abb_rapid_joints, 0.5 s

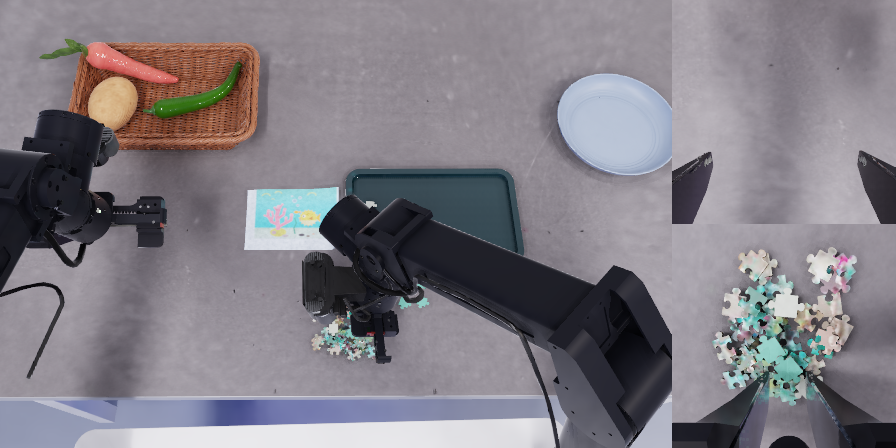R joints 43 105 71 -55 -9 -49, 221 -61 30, -13 12 -98, 99 3 -12, 22. L joints -7 86 73 -62 -2 -7, 312 264 139, 24 0 -97, -1 -100 0, 87. Camera -4 -3 848, 41 -2 -91, -3 -100 1
T_ROB_R: MoveAbsJ [42.9,105.3,70.8,-55.1,-9.1,-48.7], vmax, fine, tool0;
T_ROB_R: g_MoveTo 21.8;
T_ROB_L: MoveAbsJ [-6.9,86.2,72.9,-62.3,-2.4,-7.4], vmax, fine, tool0;
T_ROB_L: g_MoveTo 87.0;

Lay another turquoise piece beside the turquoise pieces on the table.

T_ROB_R: MoveAbsJ [43.0,106.4,69.8,-53.2,-9.3,-48.6], vmax, fine, tool0;
T_ROB_R: g_MoveTo 21.6;
T_ROB_L: g_MoveTo 87.8;
